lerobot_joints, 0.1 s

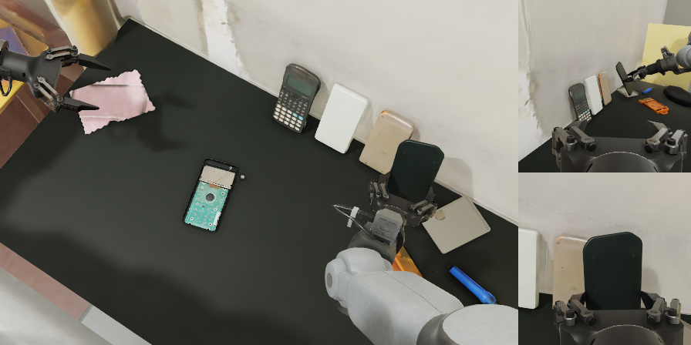R joints 36 44 -127 98 106 32 35, 612 -312 134, 86 0 -51, 9 -99 15, 82. L joints 52 -8 8 -92 -65 -16 51, 423 257 253, 39 -88 -28, -90 -43 9, 89. Camera 139 -261 1117, 32 20 -93, 53 -85 0
{"right_j1.pos": 35.9, "right_j2.pos": 44.1, "right_j3.pos": -126.6, "right_j4.pos": 98.4, "right_j5.pos": 106.0, "right_j6.pos": 32.3, "right_j7.pos": 35.2, "right_grip.pos": 91, "left_j1.pos": 52.1, "left_j2.pos": -8.4, "left_j3.pos": 8.2, "left_j4.pos": -91.8, "left_j5.pos": -65.0, "left_j6.pos": -15.9, "left_j7.pos": 50.7, "left_grip.pos": 99}

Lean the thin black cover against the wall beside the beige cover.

{"right_j1.pos": 25.0, "right_j2.pos": 41.3, "right_j3.pos": -118.6, "right_j4.pos": 91.6, "right_j5.pos": 102.3, "right_j6.pos": 40.9, "right_j7.pos": 34.5, "right_grip.pos": 70, "left_j1.pos": 52.1, "left_j2.pos": -8.4, "left_j3.pos": 8.2, "left_j4.pos": -91.8, "left_j5.pos": -65.0, "left_j6.pos": -15.9, "left_j7.pos": 50.7, "left_grip.pos": 100}
